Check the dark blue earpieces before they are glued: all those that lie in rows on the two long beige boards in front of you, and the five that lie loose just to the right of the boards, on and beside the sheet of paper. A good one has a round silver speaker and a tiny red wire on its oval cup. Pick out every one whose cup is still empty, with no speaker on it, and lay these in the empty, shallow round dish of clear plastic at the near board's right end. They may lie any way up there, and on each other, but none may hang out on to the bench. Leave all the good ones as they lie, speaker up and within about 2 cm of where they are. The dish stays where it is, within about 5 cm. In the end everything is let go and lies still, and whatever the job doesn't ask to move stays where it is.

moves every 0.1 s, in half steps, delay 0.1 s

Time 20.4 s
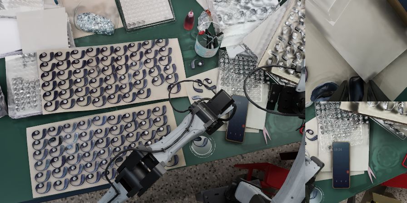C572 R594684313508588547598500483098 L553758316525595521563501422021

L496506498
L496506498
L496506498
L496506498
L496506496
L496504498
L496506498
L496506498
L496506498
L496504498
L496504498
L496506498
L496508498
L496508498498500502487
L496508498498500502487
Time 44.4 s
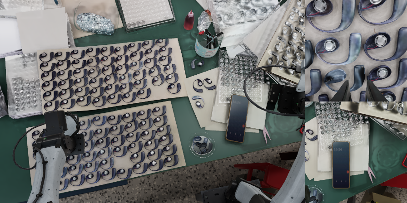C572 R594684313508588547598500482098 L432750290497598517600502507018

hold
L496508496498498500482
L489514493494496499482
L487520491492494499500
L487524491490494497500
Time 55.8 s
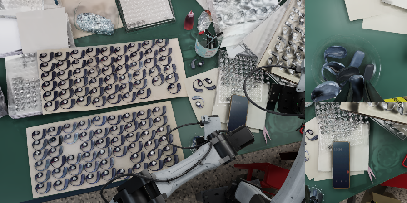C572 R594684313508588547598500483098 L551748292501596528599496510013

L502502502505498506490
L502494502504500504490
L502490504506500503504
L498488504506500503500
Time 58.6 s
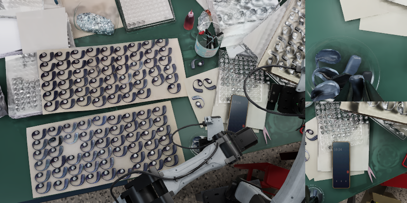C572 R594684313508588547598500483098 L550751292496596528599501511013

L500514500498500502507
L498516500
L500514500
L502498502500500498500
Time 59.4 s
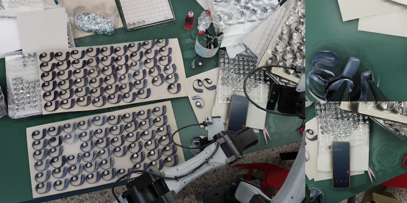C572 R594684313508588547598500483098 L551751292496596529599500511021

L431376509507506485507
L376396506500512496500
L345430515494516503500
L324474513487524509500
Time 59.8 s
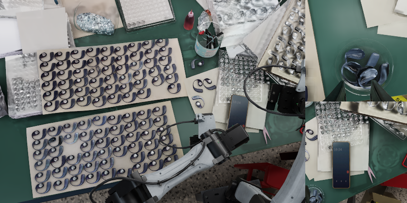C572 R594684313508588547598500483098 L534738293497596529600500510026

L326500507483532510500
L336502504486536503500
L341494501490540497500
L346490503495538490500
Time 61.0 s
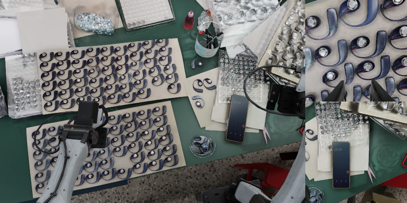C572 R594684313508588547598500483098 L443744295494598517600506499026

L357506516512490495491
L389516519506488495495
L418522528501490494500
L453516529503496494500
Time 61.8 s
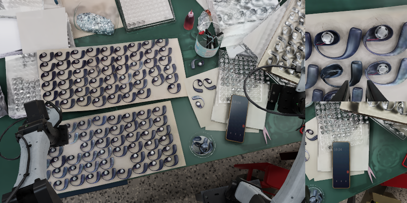C572 R594684313508588547598500483098 L417751296493599511599505514018

L499494514510502495500
L501492514510502495500
L501490514510502495500
L503490514510502495500
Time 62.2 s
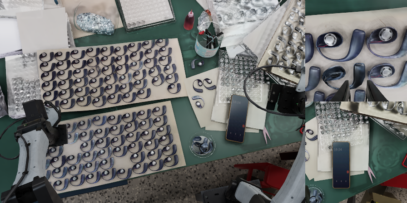C572 R594684313508588547598500483098 L416752296493599511599505515018

L503490514510504495500
L503492512508504497500
L501492510506502497500
L501492506
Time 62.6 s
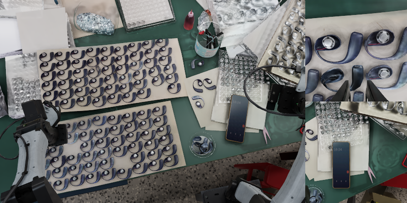C572 R594684313508588547598500483098 L417752297496599513599503514018

L500492504
L500494502
L500496500
L498496500
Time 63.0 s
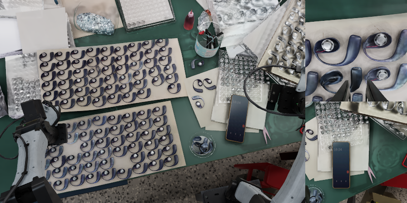C572 R594684313508588547598500483098 L417751298496599514599502514018

L498496500
L500496500
hold
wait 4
L493508495498498500482
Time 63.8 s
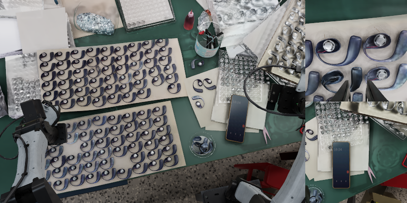C572 R594684313508588547598500483098 L417751298496599515599502514011

L487514489496494498482
L483520486494492499496
L482524484492492497500
L489528487492494497500
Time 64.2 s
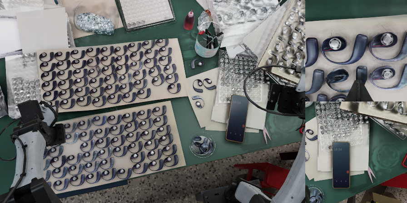C572 R594684313508588547598500483098 L415751297495599515599502516000

L493532489489496495500
L497534492489498495500
L499534494489500495500
L500532496489500495500
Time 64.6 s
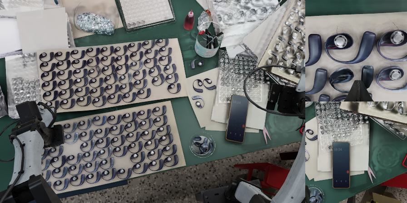C572 R594684313508588547598500483098 L414753296497599512598501518000

L500532496490500497500
L500532496490500497500
L501532494490500497500
L499526494492500497500
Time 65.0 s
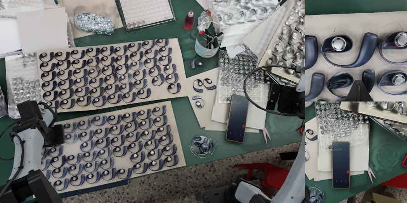C572 R594684313508588547598500483098 L414756296498600509598500518000

L500522496494500497500
L500518496
L500518496
L501518494494500499500
L501518494494500499500
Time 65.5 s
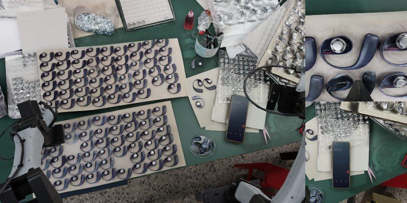C572 R594684313508588547598500483098 L414756296498600508598500518000

L500516496
L500510496
L498504498
hold
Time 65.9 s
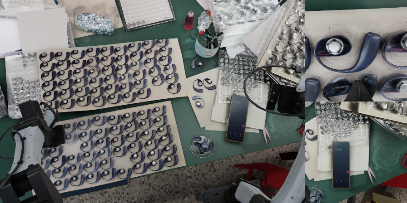C572 R594684313508588547598500483098 L414758296499600507598500518000

hold
L496500498
L494500499500498500500
L490500497
L490500499500496500500
L492500501
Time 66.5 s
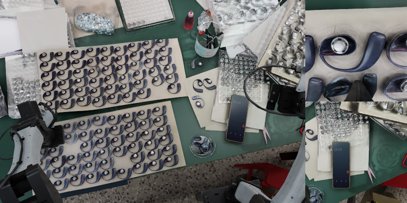C572 R594684313508588547598500483098 L413758295499600507598500519000

L496498502
L498490504504500502500
L501480508506500503500
L499466510511500505500
L495454513515500507500
L505450514517502506500
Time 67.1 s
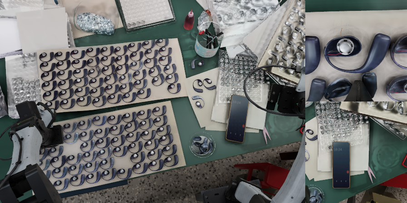C572 R594684313508588547598500483098 L412757296498600508598500519000

L513452513515504507500
L523470506509508505519
L530486499504508502519
L525496494500506500513
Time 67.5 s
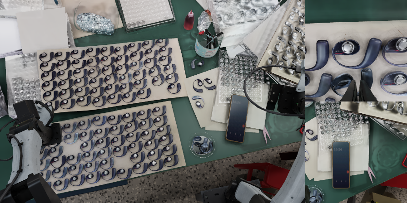C572 R594684313508588547598500483098 L413752298496599514599502517019

L519500490
L511496491
L511496491
L511496493
L511496493
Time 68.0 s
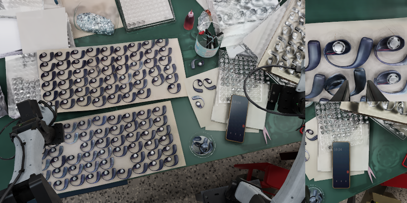C572 R594684313508588547598500483098 L414752297496599513599502516019

L508494495
L504494498
hold
hold
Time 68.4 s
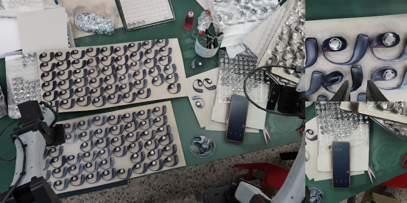C572 R594684313508588547598500483098 L415751297496599514599502515019

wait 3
L498506500
L496510500496498498500
L494516501496498496500
L492522503494498497500
L494524503492498497500
L496524502492500497500
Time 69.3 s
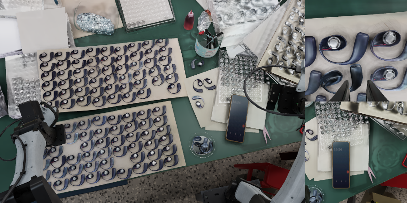C572 R594684313508588547598500483098 L416754296497599511599501515019

L494520505494498497500
L493518507494498497500
L493518509494498499500
L493518509
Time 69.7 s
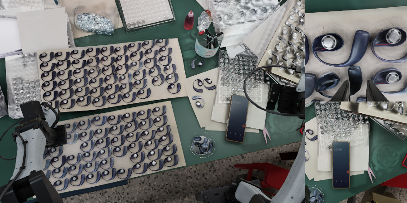C572 R594684313508588547598500483098 L416756296498600509599500515019

L493516509496498498500
L493516509496498498500
L493514509
L493510511
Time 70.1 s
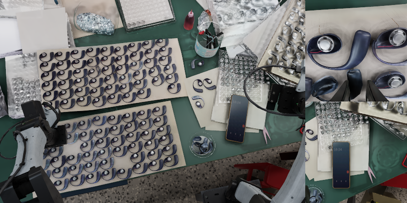C572 R594684313508588547598500483098 L416758295499600507599500516019

L491506511
L491506511
L491506511
L491506511
L493504509
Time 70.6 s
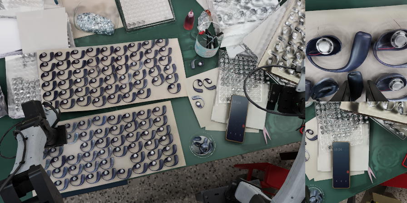C572 R594684313508588547598500483098 L415758296499600506599500516019

L495502507
L498502502
hold
hold
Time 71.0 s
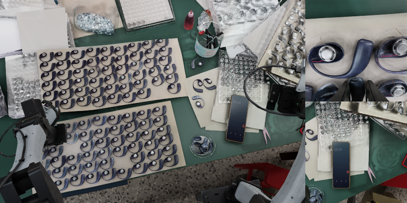C572 R594684313508588547598500483098 L415758297499600507599500516019

hold
L500504500500500498489
L500504500498500498489
L500504498498500498495
L500504498498500498495
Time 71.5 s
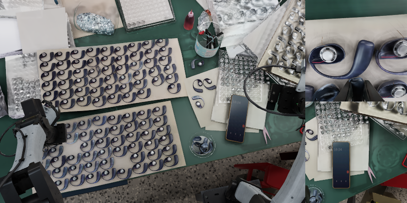C572 R594684313508588547598500483098 L415758297499600506599500516014

L500490500504500502495
L500476502508500503490
L497448506517500506490
L495420511525500512490
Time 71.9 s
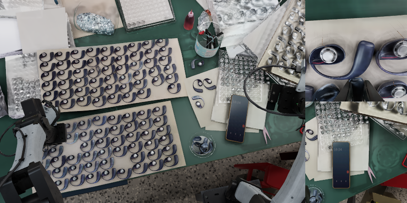C572 R594684313508588547598500483098 L415756298498600509599501516013

L535394505533514513490
L574384495533526513490
L629414484521546508490
L663448480508560503490
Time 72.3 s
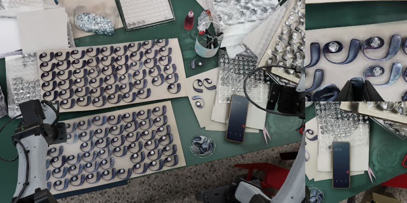C572 R594684313508588547598500483098 L423741299493596526600505507013

L676486471492568499490
L675504465482570498490
L673504465478572500490
L674502467478574502490
